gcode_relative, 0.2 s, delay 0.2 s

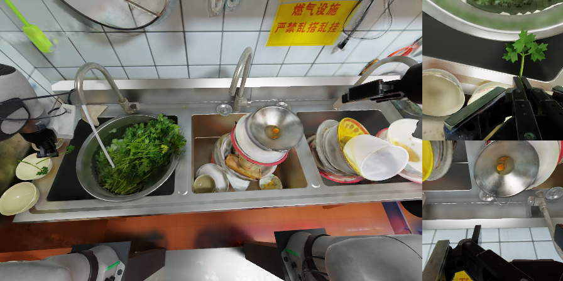R 353 -404 634, 51 2 -86, -1 100 1, 88. L 374 545 354, -14 27 -95, -95 -31 5, 5. Camera 74 -3 937, 50 -6 -87, -6 -100 3

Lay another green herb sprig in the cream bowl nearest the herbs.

T2 G91 G1 X4.1 Y3.6 Z-1.0 A0.0 B0.0 C0.0 S4.3
